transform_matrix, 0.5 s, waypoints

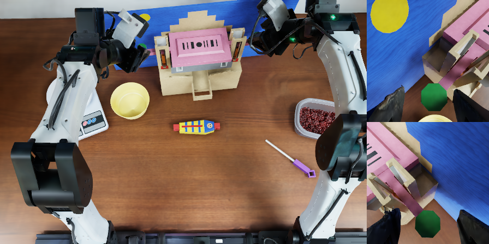R 531 -158 208, 45 57 -69, 79 -61 2, 52. L 496 162 201, 56 -45 -69, -62 -78 0, 54. Camera 29 38 895, 35 1 -94, -1 -100 -1
right matrix: 0.407 0.792 0.455 0.531 0.552 -0.610 0.569 -0.158 0.728 0.019 -0.685 0.208; gripper: 0.052
left matrix: 0.541 -0.625 0.563 0.496 -0.432 -0.781 -0.452 0.162 0.722 0.001 -0.692 0.201; gripper: 0.054

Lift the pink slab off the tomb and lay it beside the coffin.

right matrix: 0.439 0.777 0.451 0.530 0.547 -0.630 0.551 -0.159 0.712 0.005 -0.702 0.196
left matrix: 0.547 -0.622 0.560 0.497 -0.440 -0.783 -0.440 0.158 0.712 -0.006 -0.702 0.197
